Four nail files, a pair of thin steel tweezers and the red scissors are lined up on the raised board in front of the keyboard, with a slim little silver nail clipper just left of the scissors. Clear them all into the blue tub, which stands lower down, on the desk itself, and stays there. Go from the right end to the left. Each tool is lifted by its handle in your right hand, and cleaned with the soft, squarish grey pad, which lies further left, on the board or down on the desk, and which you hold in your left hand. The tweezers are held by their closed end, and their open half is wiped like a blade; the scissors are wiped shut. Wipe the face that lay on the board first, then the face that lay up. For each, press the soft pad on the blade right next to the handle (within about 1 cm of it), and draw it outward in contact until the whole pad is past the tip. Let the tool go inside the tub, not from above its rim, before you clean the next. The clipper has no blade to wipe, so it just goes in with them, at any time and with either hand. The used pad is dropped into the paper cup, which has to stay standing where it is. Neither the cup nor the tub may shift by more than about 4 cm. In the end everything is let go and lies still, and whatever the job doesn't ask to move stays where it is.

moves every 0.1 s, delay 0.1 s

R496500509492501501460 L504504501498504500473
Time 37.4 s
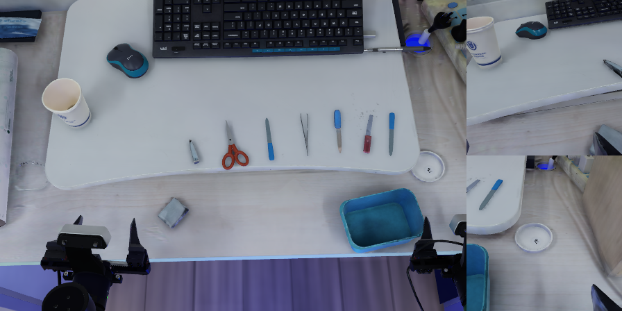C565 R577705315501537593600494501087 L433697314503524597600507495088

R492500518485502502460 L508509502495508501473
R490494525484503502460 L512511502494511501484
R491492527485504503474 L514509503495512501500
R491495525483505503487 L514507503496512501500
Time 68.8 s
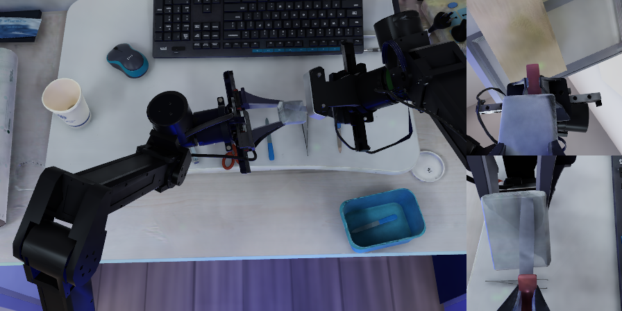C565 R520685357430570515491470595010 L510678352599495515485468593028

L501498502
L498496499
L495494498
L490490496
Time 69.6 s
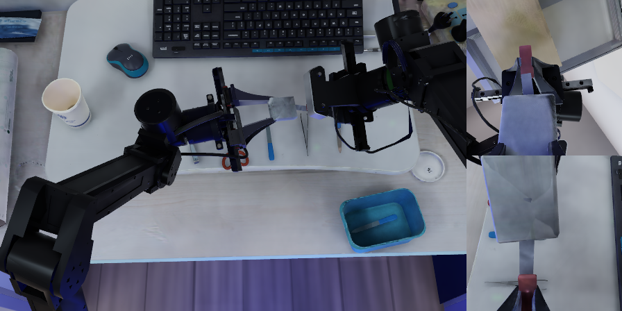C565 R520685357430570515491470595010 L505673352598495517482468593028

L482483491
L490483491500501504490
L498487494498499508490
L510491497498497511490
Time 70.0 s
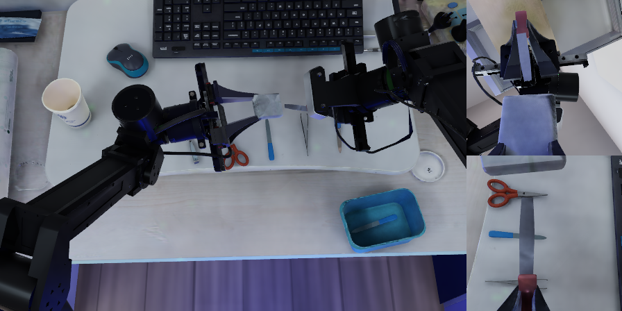C565 R520685357430570515491470595010 L500666349599497516484467593028

L520495499498496513490
L526510504498497509490
L527522508499498504490
L518521509
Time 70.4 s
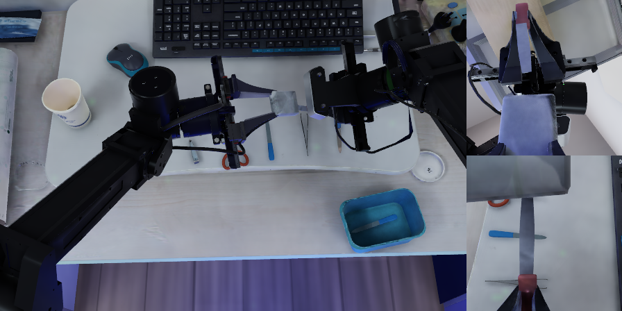C565 R520685357430570515491470595010 L507664349598509519485466593028

L512517509
L510513509
L505516508
L497514505
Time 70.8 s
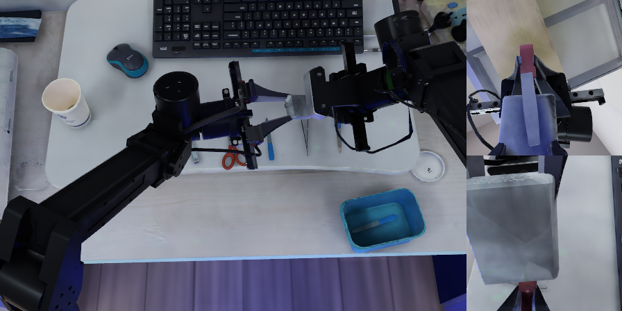C565 R520685357430570515491470595010 L512672351597510520485467593028

L495506504
L497504501
L496501499
L493499497
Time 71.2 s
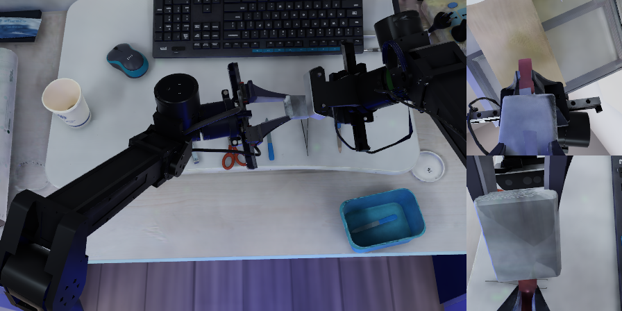C565 R520685357430570515491470595010 L512674353597510521484466593028

L488494496
L484490495
L481488494
L480488492
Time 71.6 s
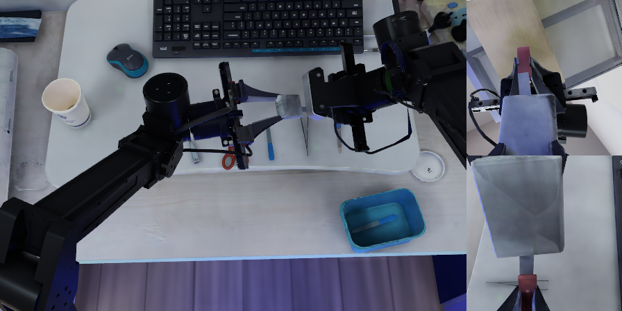C565 R519685357430570515490471595010 L507671351597509521484466593028

L479487492
L479487492
L487493494
L495499496
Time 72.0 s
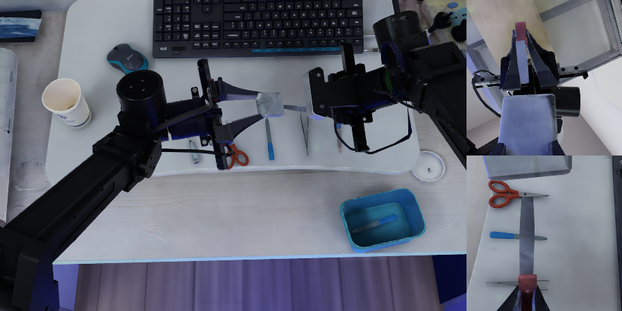C565 R519685357430570515490471595010 L500665349597509521483466592028

L499503498
L499502498
L499502498
L499502499
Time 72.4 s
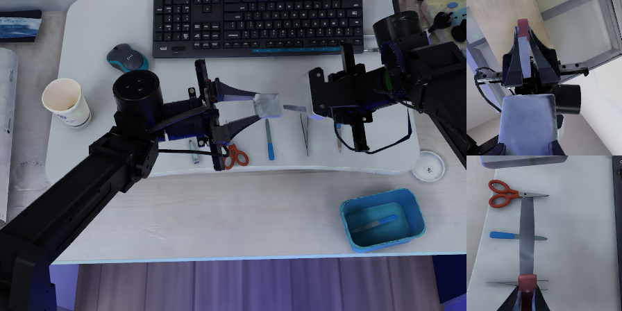C565 R519685357430570515490471595010 L500665348597509521484466593028

hold
hold
hold
R510505490498500496490 L497502501500500499490
R519510480497501491490 L494504501500501497490
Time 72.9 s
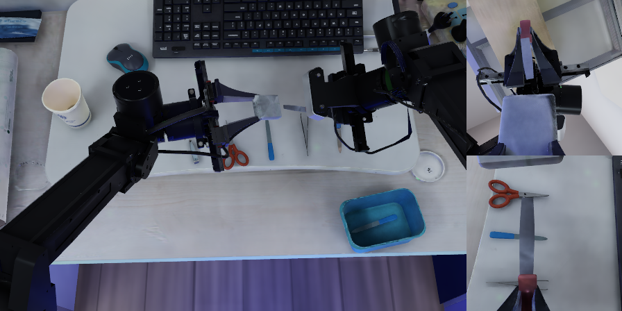C565 R520685357431571514490471595010 L499666348597509520484467593028

R525512474496502488490 L492505502500501496490
R526511474497502487490 L493507502500501496490
R527513474496502487490 L493507502500501496490
R527514474496501487490 L493506502500502496490
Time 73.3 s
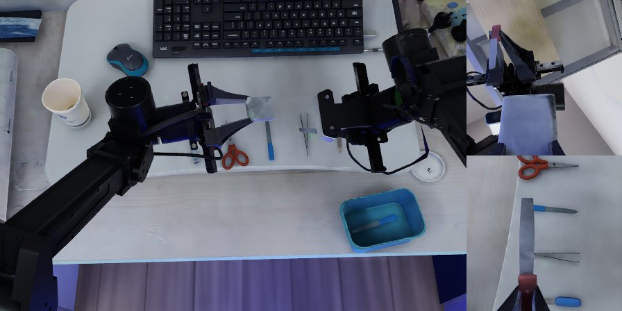C565 R528690347442580512489478597010 L496668349598505519484467593028

R527514474496501487490 L493506502500502496490
R526513474496501487490 L493506502500501496490
R527513474496502487490 L492506502500501496490
R527513474496502487490 L492506502500501495490
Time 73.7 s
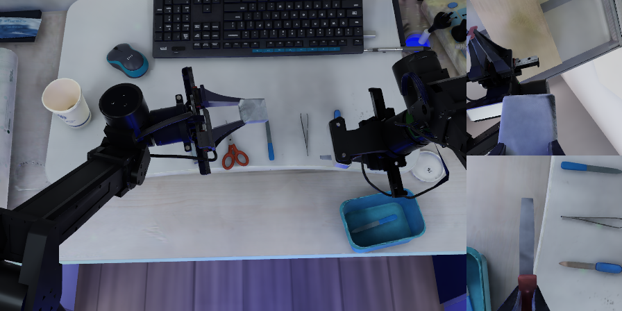C565 R538695337456589508488485598010 L493670349598500517484467593028

R527513473496502486490 L492506502500501495490
R527513473496501486490 L493506502499501496490
R526517474496501487490 L496503502
R525520476496502487490 L499502502
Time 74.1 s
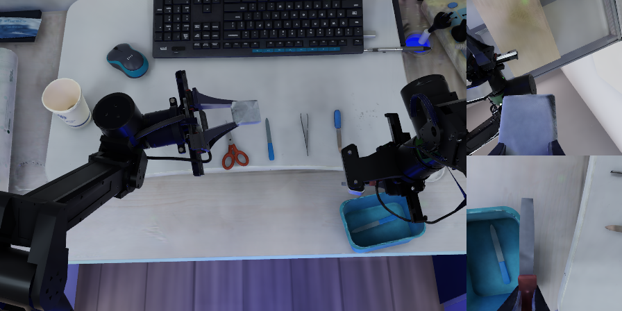C565 R547700327471596505488491599010 L491672350599495516483467593028

R521525480496502487490
R518529485496502487490 L500502502
R512531491497502489490 L500501501
R507529496498501491490 L500501502
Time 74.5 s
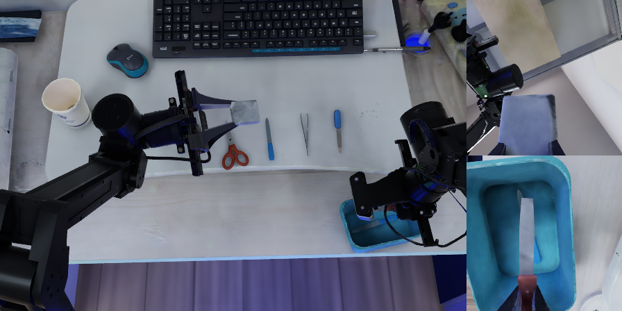C565 R555709320486599500490499599010 L490672350599495515484468593028

R504524499499501493490
R502520500499501496490
R502517500
R501514500
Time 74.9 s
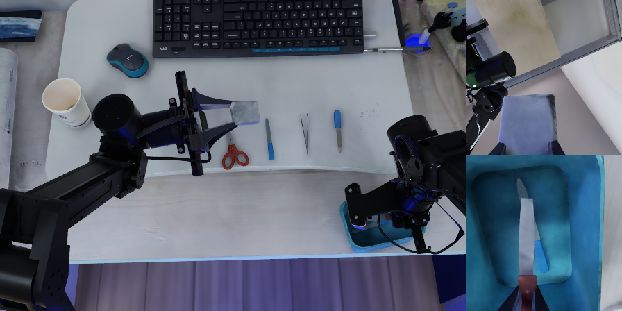C565 R556718319493600498490501600010 L490672350599495515484468593028

R501511500
R501510500
R501509499
R502509499
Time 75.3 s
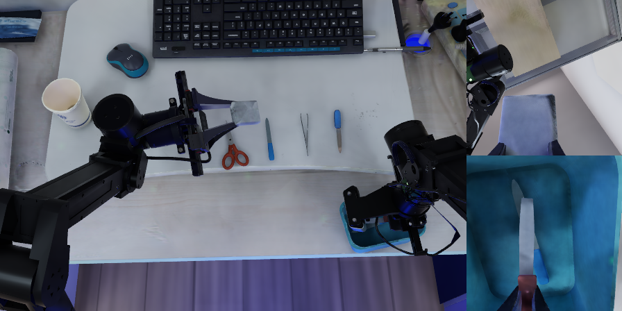C565 R556721319493600498491501600010 L490672350599495515484468593028

R502507499
R501506499
R501505499
R502504499500500498514
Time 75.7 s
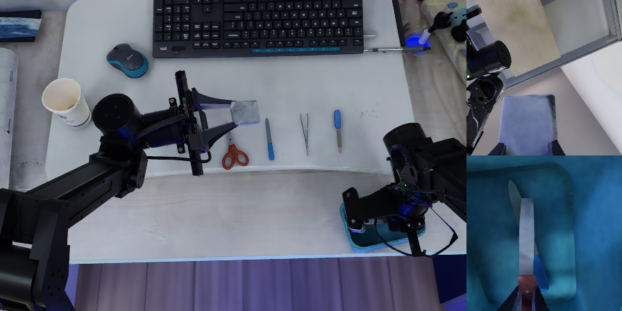C565 R556723320493600499491501600010 L490672350599495515484468593028

R502503499500500498510
R501502498499500499507
R501502498
R501502498
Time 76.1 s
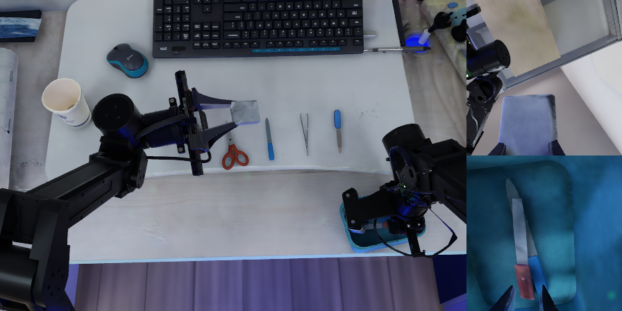C565 R556724320494600499491500600019 L490672350599495516484468593028

R501501498
R501501498
R501501498
hold
R501480499500503500500
R500459500500507500500
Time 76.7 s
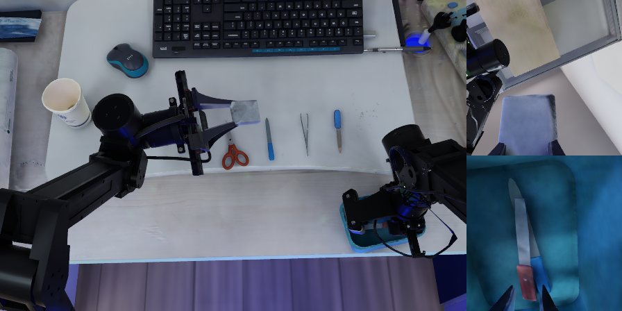C565 R556724319494600498491501600019 L490672350599495516484468593028

R499456502501514500510
R500467500500519500510
R499476500498521499506
R498476505499522499500
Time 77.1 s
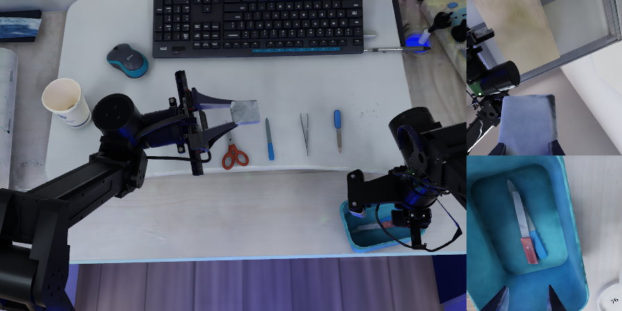C565 R556710320494600499508501600028 L490672350599495516484468593028

R495479509500522500500
R494483512500522500500
R491488515500522500500
R491491517500522500500
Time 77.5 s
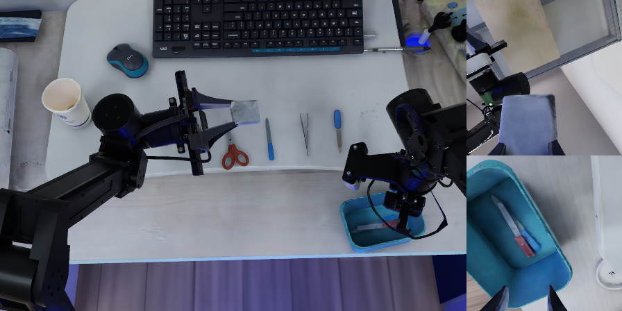C565 R554703324494600501534501594028 L490672350599495516484468593028

R490495519500523500500
R490497520500523500500
R489500520501522500500
R489501521501522500500
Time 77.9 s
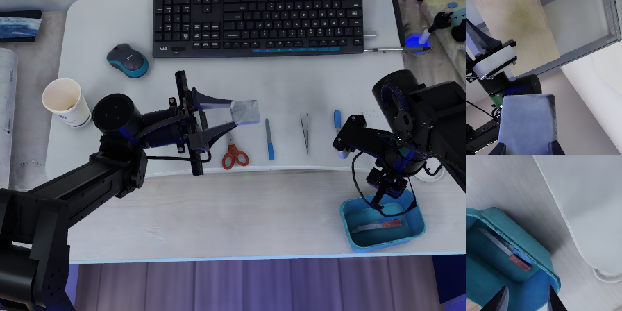C565 R550701331495600502558501581028 L490672350599495516484468593028

R489502522501522500500
R489502522501523500500
R489502521501523500500
R489502521501523500500
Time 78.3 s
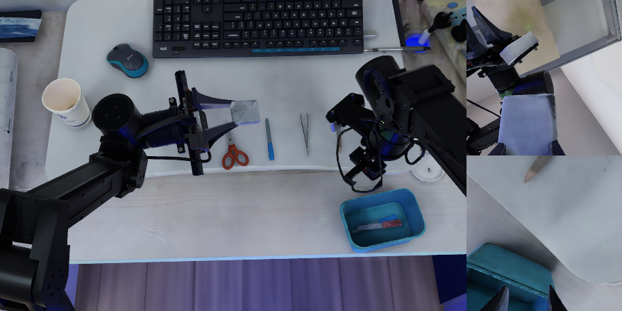C565 R546703338496600503578501563028 L490672350599495516484468593028

R490501521501522500500
R490501521501522499500
R490501520501522499500
R490502520501522500500
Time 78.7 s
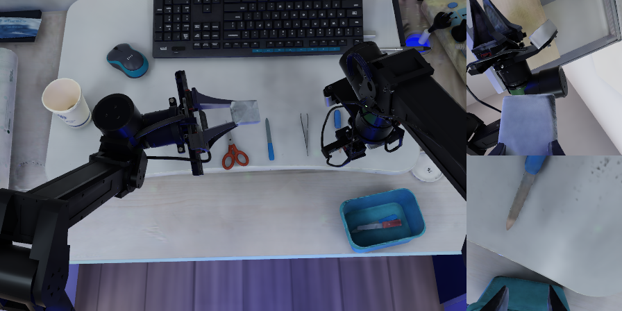C565 R542704346498600504592500540028 L490672350599495516484468593028

R491502519501521500500
R492501517501519500500
R493500513501515500500
R496499508501509500500
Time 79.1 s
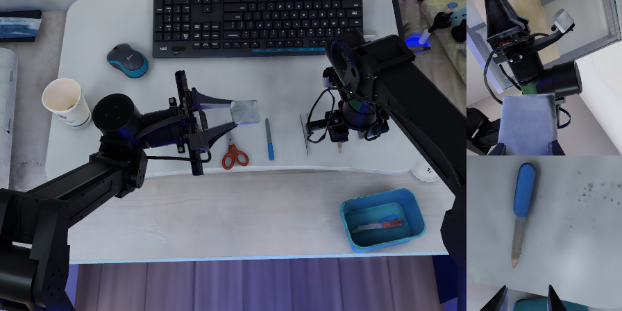C565 R538706352499600505599500517028 L490672350599495516484468593028

R497499507501507499500
R497499508501507499500
R497499508501508499500
R497499508501508500500
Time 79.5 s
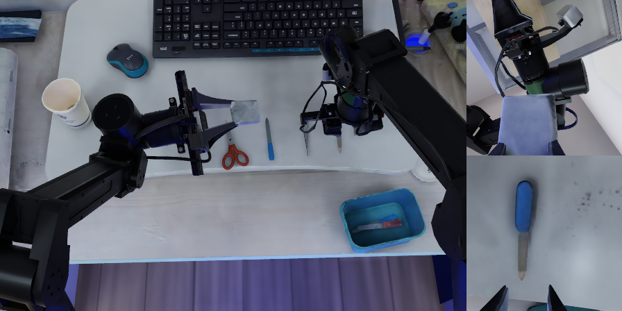C565 R536706354500600504600500507028 L490672350599495516484468593028

R497499508501507500500
R497499508501507500500
R498499505501504499500
R500498503
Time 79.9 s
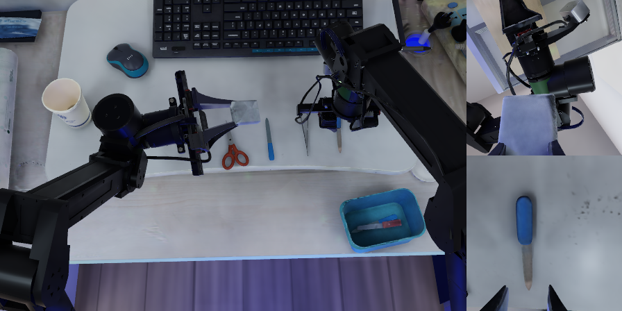C565 R535706357500600504600500499028 L490672350599495516484468593028

R500498502
R501498502
R501498502
R501498502
R500498502
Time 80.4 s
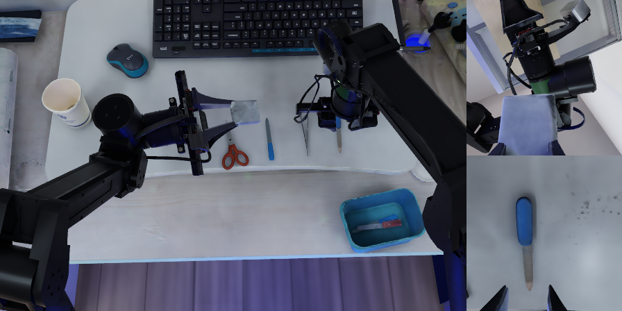C565 R535706357501600504600499498028 L490672350599495516484468593028

R500498502
hold
hold
hold
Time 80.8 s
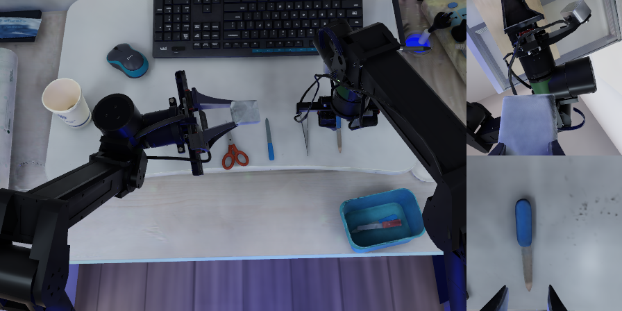C565 R535706357501600505600499498028 L490672350599495516484468593028

R499507510
R498514520
R499521524
R499521523
R502516514
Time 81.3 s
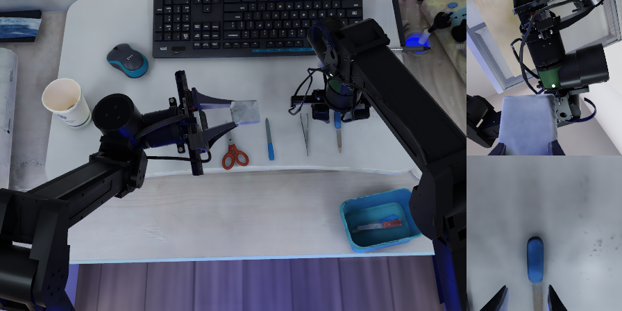C565 R533711364501600506600499498028 L490672350599495516484468593028

R501512503
R501508499
R500507500
R500505500500500501471
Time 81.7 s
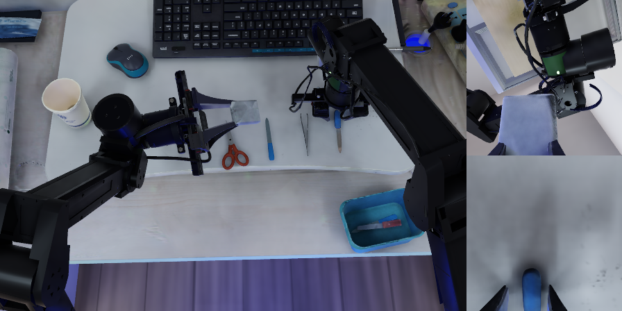C565 R534715367501600506600499497028 L490672350599495516484468593028

R500505500500500501471
R502505499499500499484
R502505499499499499489
R502505499499499499489
